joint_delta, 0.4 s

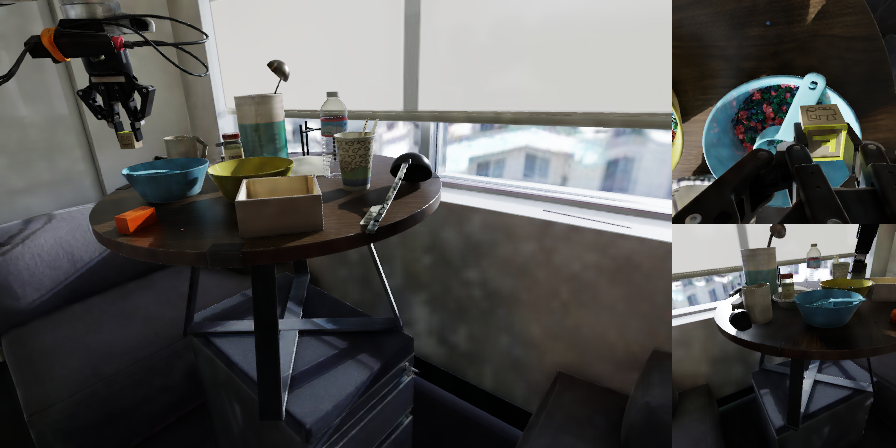R joints 10 -22 7 -133 5 117 -18, 442 143 143, 9 7 -99, -55 84 1, 29. Camera 64 -607 227, 76 54 -36, 57 -82 -5

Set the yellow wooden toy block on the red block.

R467403486386492536538471
